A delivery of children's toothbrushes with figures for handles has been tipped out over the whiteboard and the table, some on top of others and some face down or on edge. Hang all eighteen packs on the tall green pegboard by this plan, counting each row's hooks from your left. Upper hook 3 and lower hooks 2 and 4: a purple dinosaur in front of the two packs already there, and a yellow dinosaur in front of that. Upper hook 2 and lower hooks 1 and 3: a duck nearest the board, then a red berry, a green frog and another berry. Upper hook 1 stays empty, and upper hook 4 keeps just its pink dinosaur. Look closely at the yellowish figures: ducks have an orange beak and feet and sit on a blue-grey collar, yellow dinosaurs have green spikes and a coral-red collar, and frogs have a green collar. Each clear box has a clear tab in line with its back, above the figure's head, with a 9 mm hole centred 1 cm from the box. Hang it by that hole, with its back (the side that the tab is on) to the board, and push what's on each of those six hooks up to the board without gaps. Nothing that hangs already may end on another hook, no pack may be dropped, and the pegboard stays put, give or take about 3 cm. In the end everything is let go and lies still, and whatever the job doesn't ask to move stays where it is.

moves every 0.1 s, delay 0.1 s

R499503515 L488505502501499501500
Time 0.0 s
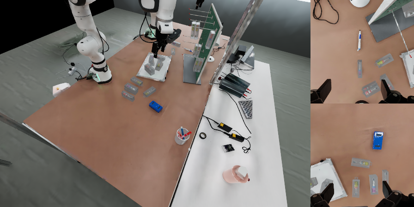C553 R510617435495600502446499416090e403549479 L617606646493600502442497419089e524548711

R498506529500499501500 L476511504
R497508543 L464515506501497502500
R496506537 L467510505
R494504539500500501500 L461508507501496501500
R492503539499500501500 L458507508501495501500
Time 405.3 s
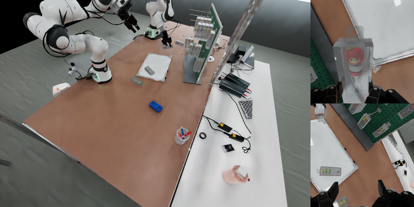C553 R470614514568572485547442433076e360582423 L551686594551581472440557556046e516551694

L516472509483477499490
L516473509483477498490
L515473509483477498490
L514473508483477498490
L514473508483478498490
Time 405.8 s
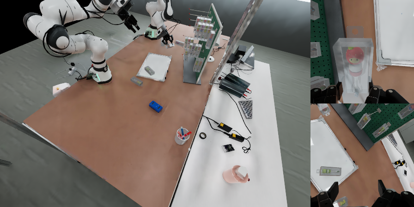C553 R470614514568572485547442433076e360582423 L555683598558577474426563523046e515551696

L514473507483478498490
L513474507482478497490
L512474507482478497490
L511474507482478497490
L510474507482479497490
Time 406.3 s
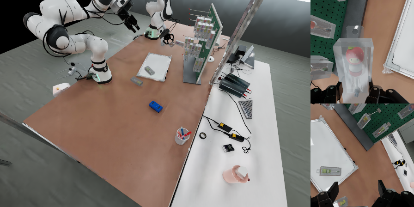C553 R470614514568572485547442433076e360582423 L559681601565573477424564488046e515550697

L510474506482479496490
L509474506481479496490
L509475506481479496490
L508476506481479496490
L508476505481480496490
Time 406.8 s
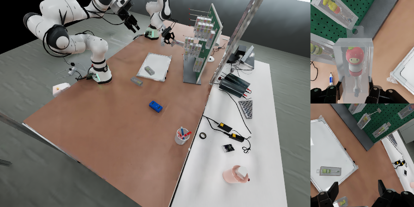C553 R470614514568572485547442433076e360582423 L562679603571567480433558454046e514550697

L507477505481480496490
L507479504480480496490
L506480504480480496490
L506481503480480496490
L506483503480481497490
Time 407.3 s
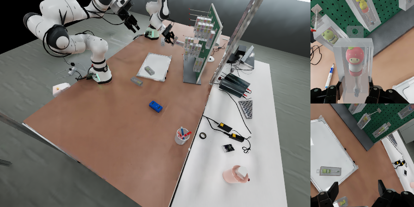C553 R470614514568572485547442433076e360582423 L564676605577561483449544426046e513550697

L506484502480481497490
L506485501479481497490
L506487500479482497490
L507488499479482497490
L509489497479483498490
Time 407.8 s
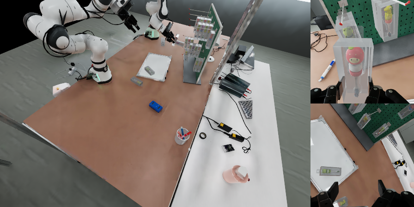C553 R470614514568572485547442433076e360582423 L566674607581557486469521407046e513550697

L511490496479484499490
L510490494485489499490
L512491493491493498490
L514492492496497498490
L516493492498498498490
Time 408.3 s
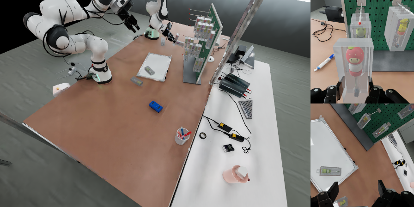C553 R470614514568572485547442433076e360582423 L567674608583555487484501401046e513550697

L517494491
L516495490
L513495489
L510494489
L508494489
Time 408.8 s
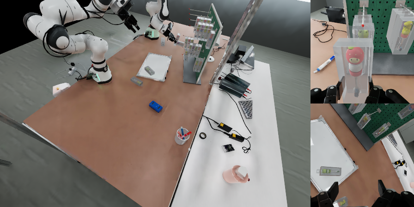C553 R470614514568572485547442433076e360582423 L570675608583554488485500401046e514551696

L507493489
L507493489
L507492489
L506494490
L504496493
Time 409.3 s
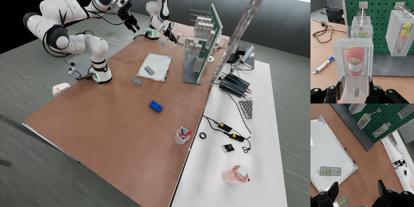C553 R470614514568572485547442433076e360582423 L572674607583554487486499401046e514551695

L502498496
L499500499
hold
L499499501
L500498502
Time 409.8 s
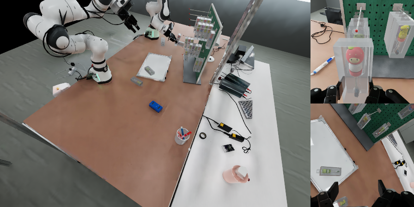C553 R470614514568572485547442433076e360582423 L572673605583554487485499401046e514551694

L501498502
L501498502
L500498502
L500498502
L500498501
L500498501
L499498501
L499498501
L499498501
L499499501
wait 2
L501499501
L503500500
L504500500
L505501500
L505501500
L505501500
L505502499
L505502499
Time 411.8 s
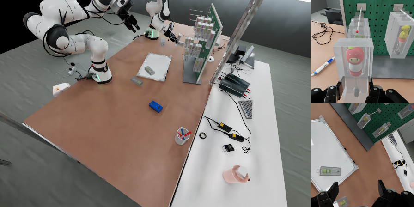C553 R470614514568572485547442433076e360582423 L573673605584553488486500401046e514551694

L505502499
L504502498
L502503497
L502503497
L502503497
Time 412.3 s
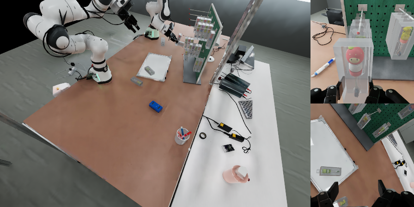C553 R470614514568572485547442433076e360582423 L574673606584553488486500401046e514551694

L502504497
L501504497
L501504498
L500504498
L500504498
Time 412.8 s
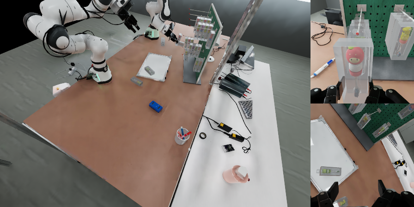C553 R470614514568572485547442433076e360582423 L575673605584553488485500401046e515551694

L501504498
L501504499
L501504499
L501503499
L501502499
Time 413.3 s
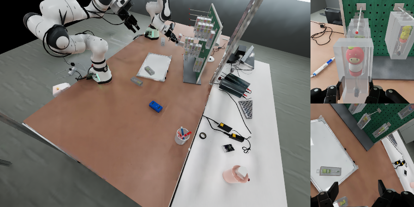C553 R470614514568572485547442433076e360582423 L575674605584554488485500401046e515551694

hold
hold
hold
hold
hold
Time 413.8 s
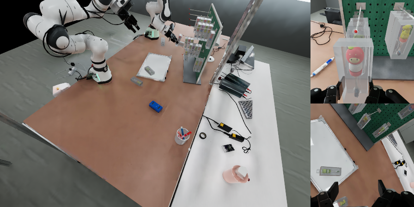C553 R470614514568572485547442433076e360582423 L575674605584553488485500401046e515552693

L500500500
L501500500
L502501500
L502501500
L502502500
L502502500
L501502500
L501502499
L501502499
L501502499
L501502499
L501501499
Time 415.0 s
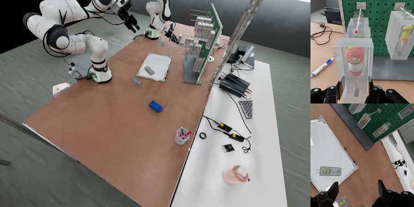C553 R470614514568572485547442433076e360582423 L576675605584553488485500401046e515552693

L501501499
hold
L501500500
L501500500
L501501500
hold
L501501500
L501501500
L502502500
L502502500
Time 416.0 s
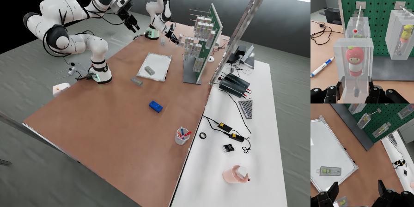C553 R470614514568572485547442433076e360582423 L577676604584553488485500401046e515552692

L502502500
L503503500
L503503499
L504504499
L504504499
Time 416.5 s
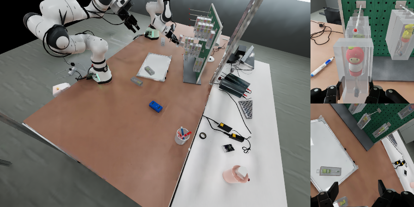C553 R470614514568572485547442433076e360582423 L578676604584553488485500401046e516552691

L504504499
L505503499
L505502499
L506501499
L506500499
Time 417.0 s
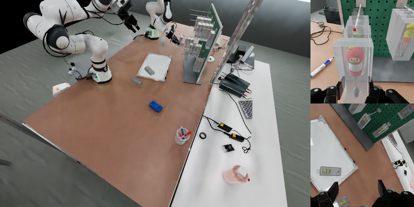C553 R470614514568572485547442433076e360582423 L580678604584553488485500401046e516553690

L504500499
L502500500
hold
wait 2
L511500498500500497490
L523500496500501495490
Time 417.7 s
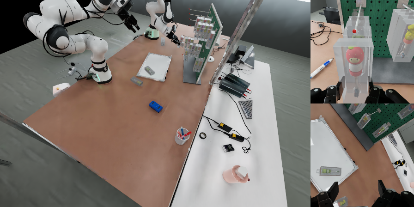C553 R470614514568572485547442433076e360582423 L581678604584553487485500401046e517553689

L535502495499500490490
L543504495499499487490
L544505494499499485490
L540506493499499486490
L529504494500499490490
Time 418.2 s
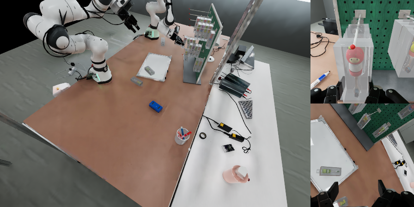C553 R470614514568572485547442433076e360582423 L594678602589542485484500401046e519556684

L525502494500499494490
L522498495500500496490
L520497497
L515498499
L512499499
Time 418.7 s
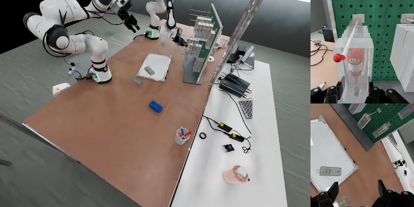C553 R470614514568572485547442433076e360582423 L603679600592536485484501401046e522560677

L510499498
L510499498
L509500498
L509500498
L510500498
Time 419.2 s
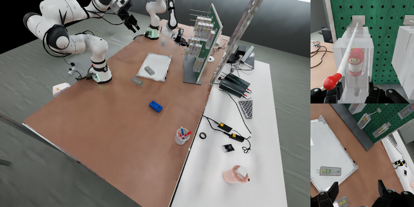C553 R470614514568572485547442433076e360582423 L607679600592535485484501401046e523561677

L509500498
L507500498
L504500499e506501501
L502499499e505500501
L502499500
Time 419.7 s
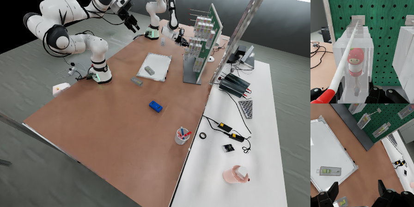C553 R470614514568572485547442433076e360582423 L609679600592536485484501401046e524561676

L502498500
L502497500
L502497500
L502497500
L501497500
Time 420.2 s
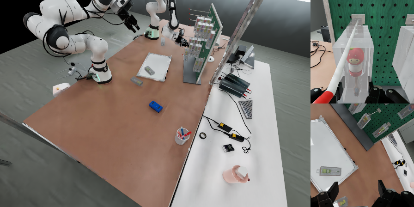C553 R470614514568572485547442433076e360582423 L609680599592536485484500401046e525561676

L501497500
L501497500
L501498500
L501498500
L501498500
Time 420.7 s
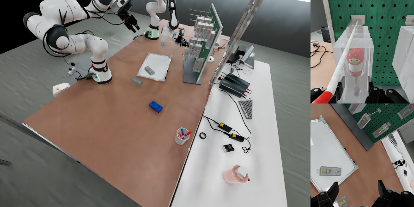C553 R470614514568572485547442433076e360582423 L609679599592536485484501401046e525561676

L501498500
L501499500500499500526
L501499500500499500526
L501499501500499500526
L500500500500500501520
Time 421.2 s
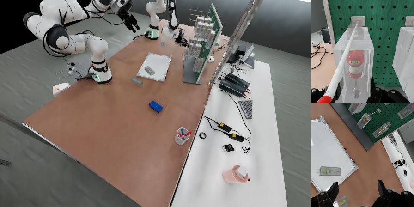C553 R470614514568572485547442433076e360582423 L610678599593535486484501401058e525561676

L496505501500500502507
L494506502
L494506502
L494506502
L495505503
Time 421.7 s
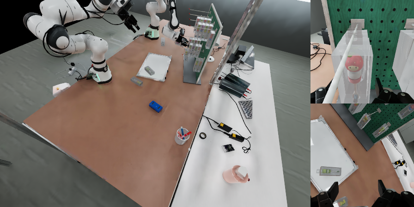C553 R470614514568572485547442433076e360582423 L611678599593535486484501401071e525561677

L496504503
L497502503
L498501502
L483500503
L469499505
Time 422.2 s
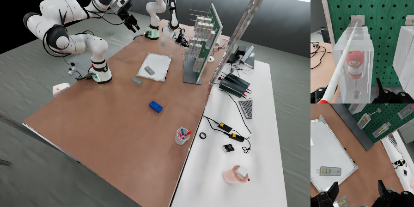C553 R470614514568572485547442433076e360582423 L609679599592536486484501401071e525561676

L466498505
L466492508506502500500
L469487511513504501500
L471481515519506503500
L471475518522508505500
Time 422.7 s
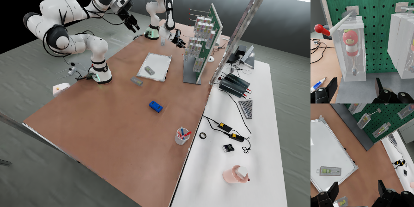C553 R470614514568572485547442433076e360582423 L598683600591539486481509402071e522561677

L470472519522511506500
L469472521522512508500
L468472522521514508500
L468473523520515508500
L468474523519517508500
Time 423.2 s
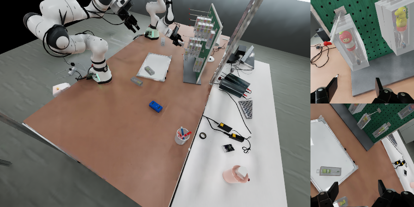C553 R470614514568572485547442433076e360582423 L587678604585550487466535413071e519554688

L469475523518517508500
L470476523517518508500
L471476523516519508500
L473477522516520507500
L475477523515520507500
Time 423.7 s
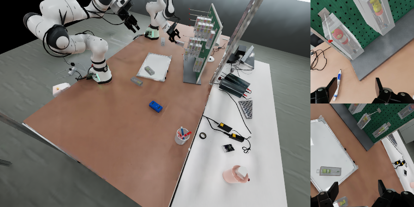C553 R470614514568572485547442433076e360582423 L576673609576563482444549433071e516549703

L477478523514521507500
L478479523514521507500
L479480523513522506500
L480480522512522505500
L480481521511523505500
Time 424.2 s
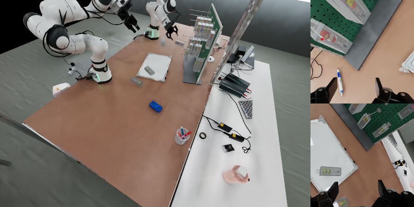C553 R470614514568572485547442433076e360582423 L567669615564574478425554462071e513547719

L479482521511523504500
L479483520511524504500e491506553
L479484519510524503500
L479484518510525503500
L481485518510524502500
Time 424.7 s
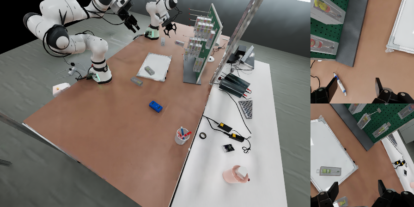C553 R470614514568572485547442433076e360582423 L559666620552581473415553496071e512548732

L482485518509525502500
L481486517509525502500
L481487517509525501500
L481488517509525501500
L482489517509525500500
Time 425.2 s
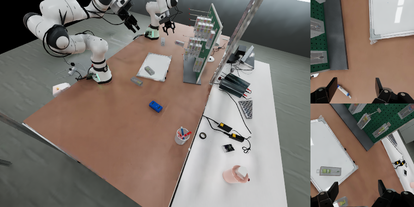C553 R470614514568572485547442433076e360582423 L553664625540587471418548530071e514550744

L482489517509525500500
L483490517509525500500
L484490517510525500500
L485491517510525499500
L485492516510525499500
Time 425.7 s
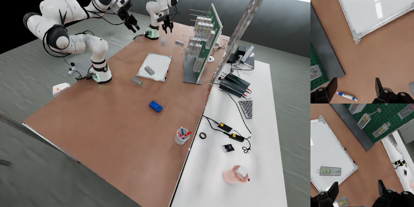C553 R470614514568572485547442433076e360582423 L548664629532591473433542561071e519554754

L485493515510524499500
L485493515510524500500e524521528
L486494514510524500500e525520525
L487494514510525500500
L488494513511525500500
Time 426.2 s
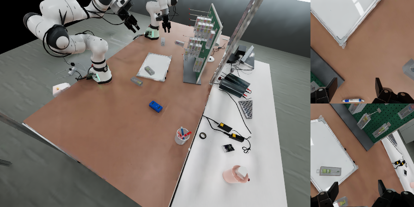C553 R470614514568572485547442433076e360582423 L543664634526594478456531584071e526558759

L490493512511524500500
L491493511511524500500
L493493510512523500500
L494494509512523500500
L494494508513523500500
